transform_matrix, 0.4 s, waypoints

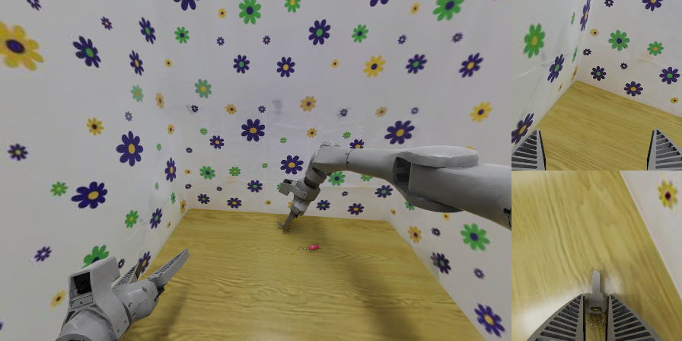R 511 -107 26, 13 28 -95, 91 -42 0, 25. L 209 266 169, 92 2 -38, 13 -95 28, 119. Base. Camera -122 22 594, 90 1 -44, 1 -100 1
right matrix: 0.401 0.907 0.127 0.511 0.863 -0.421 0.280 -0.107 0.308 -0.003 -0.952 0.026; gripper: 0.025
left matrix: 0.359 0.132 0.924 0.209 0.307 -0.952 0.016 0.266 0.881 0.278 -0.382 0.169; gripper: 0.119
base: 0.000 0.000 0.000

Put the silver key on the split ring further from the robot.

right matrix: 0.391 0.912 0.127 0.511 0.869 -0.411 0.275 -0.105 0.303 0.002 -0.953 0.024; gripper: 0.041
left matrix: 0.360 0.132 0.924 0.209 0.307 -0.952 0.016 0.266 0.881 0.278 -0.383 0.169
base: -0.001 0.000 0.000
